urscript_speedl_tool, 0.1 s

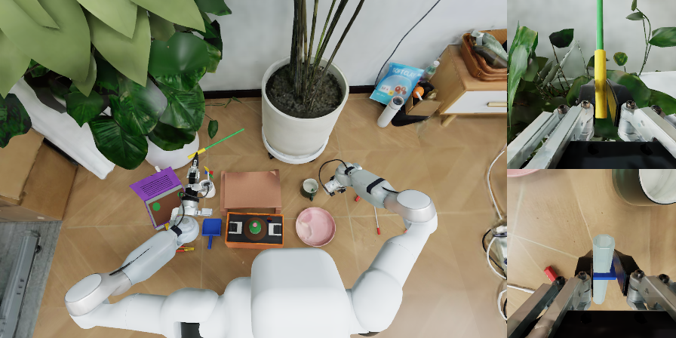R 396 1382 520, 6 98 17, -50 -12 86, 22. L -245 987 511, 9 -13 99, -13 98 14, 12. Camera 1506, -2 91 41, 100 2 0

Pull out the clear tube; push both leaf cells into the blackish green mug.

speedl(in_tool([-0.033, -0.072, 0.067, 0.10, -0.25, -0.43]), a=5) # right
rq_move(254) # right
speedl(in_tool([-0.107, 0.019, -0.099, 0.12, -0.41, -0.40]), a=5) # left
rq_move(255) # left
